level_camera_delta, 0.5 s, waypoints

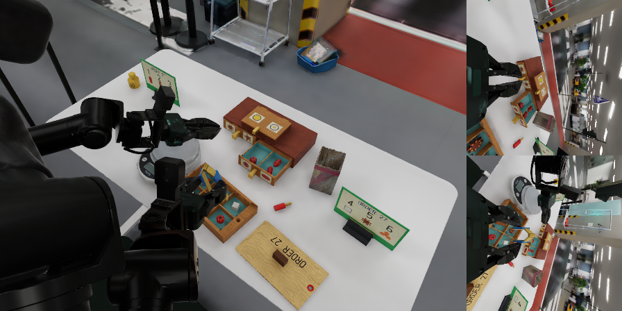R -55 658 474, 33 45 83, 94 -13 -30, 44. L -50 720 713, 83 39 40, 43 0 -90, 8. Camera 805, 0 76 65, 100 0 0

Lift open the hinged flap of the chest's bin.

R518499474486525522498 L558503467500503498492
